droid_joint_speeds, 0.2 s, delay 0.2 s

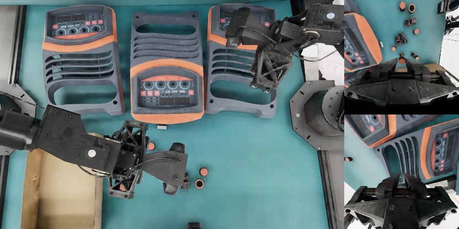R joints -22 -19 40 0 64 0, 93 -231 135, 3 8 -100, 93 -37 0, 12. L joints -17 12 8 1 65 -6, -120 63 113, -1 -10 -100, -98 20 -1, 20. Camera -128 -12 675, 20 -2 -98, -2 -100 1

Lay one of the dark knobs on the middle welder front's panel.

[0.39, 0.00, 0.03, -0.04, -0.04, 0.15, 0.75, 0.19, -0.15, 0.14, -0.02, 0.00, 0.19, 0.90]
